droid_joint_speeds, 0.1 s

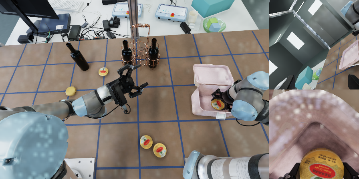R joints 55 -82 134 -143 -90 22, 406 -489 29, 0 0 -100, -83 -55 1, 72. L joints -97 -118 -127 65 34 44, 475 -40 305, 48 -88 0, -62 -34 -71, 88. Camera 183 -16 789, 41 4 -91, -2 -100 -5

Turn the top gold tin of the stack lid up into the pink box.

[0.00, 0.04, 0.00, -0.04, 0.00, 0.00, 0.64, 0.00, 0.00, 0.00, 0.00, 0.00, 0.00, 0.00]
